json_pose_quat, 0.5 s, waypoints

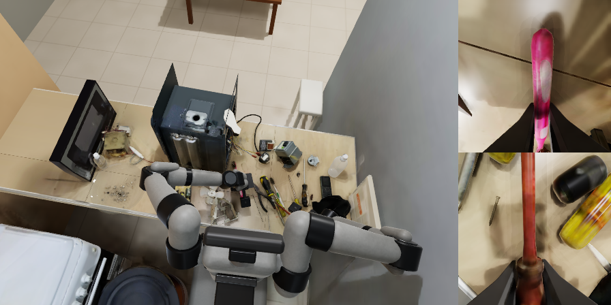R 193 -285 15, 10 13 -99, 81 -58 1, 22. L 357 6 14, 23 7 -97, -28 96 0, 12. Camera -123 33 1242, 46 3 -89, 9 -100 2
{"right": {"position": [0.193, -0.285, 0.015], "rotation": [0.036, -0.886, -0.457, -0.075], "gripper": 0.022}, "left": {"position": [0.357, 0.006, 0.014], "rotation": [0.119, -0.141, 0.983, 0.016], "gripper": 0.012}}

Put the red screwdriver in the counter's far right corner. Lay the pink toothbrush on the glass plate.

{"right": {"position": [0.191, -0.284, 0.054], "rotation": [0.041, -0.888, -0.453, -0.071], "gripper": 0.000}, "left": {"position": [0.347, 0.005, 0.046], "rotation": [0.113, -0.142, 0.983, 0.017], "gripper": 0.000}}
